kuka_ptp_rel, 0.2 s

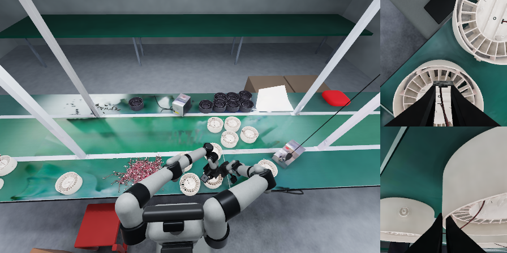R joints -71 54 -113 -80 -109 1 11, 386 -279 69, 38 32 -87, -67 74 -3, 3. L joints -49 -35 -63 -28 -50 -79 -82, 310 -191 112, -19 17 -97, 67 74 0, 17. Camera -103 -40 1174, 63 -3 -78, -3 -100 1

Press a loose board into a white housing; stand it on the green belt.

R: GRIP(0.0)
L: PTP_REL {A1 1.41, A2 -0.07, A3 1.61, A4 -0.08, A5 -2.64, A6 -0.35, A7 -0.13}
L: GRIP(0.0)
